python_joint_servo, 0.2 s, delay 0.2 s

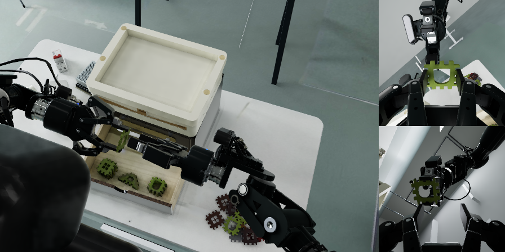R joints 64 -55 14 106 -53 19 37, 295 -11 458, 5 100 3, -58 0 81, 61. L joints -100 58 27 -108 -52 -41 17, 300 36 427, 5 -98 -21, -77 10 -63, 47. Camera 7 -235 1115, 47 17 -86, 35 -94 0
right.servo_j([1.117, -0.953, 0.252, 1.855, -0.933, 0.326, 0.654])
right.gripper.move(0.061)
left.servo_j([-1.751, 1.017, 0.465, -1.882, -0.904, -0.720, 0.288])
left.gripper.move(0.047)

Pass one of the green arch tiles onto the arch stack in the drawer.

right.servo_j([1.106, -0.984, 0.213, 1.779, -0.920, 0.546, 0.474])
right.gripper.move(0.060)
left.servo_j([-1.729, 0.822, 0.419, -1.861, -0.516, -0.426, 0.181])
left.gripper.move(0.037)
